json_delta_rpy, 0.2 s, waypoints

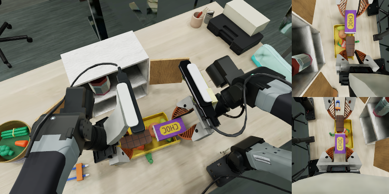R 178 -123 109, 12 69 -71, 98 -17 0, 50. L 209 55 110, -10 -46 -88, -98 20 0, 42. Camera 66 58 659, 41 -21 -89, -46 -89 0

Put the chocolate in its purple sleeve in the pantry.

{"right": {"position": {"x": -0.1, "y": 0.0, "z": -0.3}, "grip": 0.45}, "left": {"position": {"x": 0.0, "y": -5.3, "z": -0.7}, "grip": 0.25}}
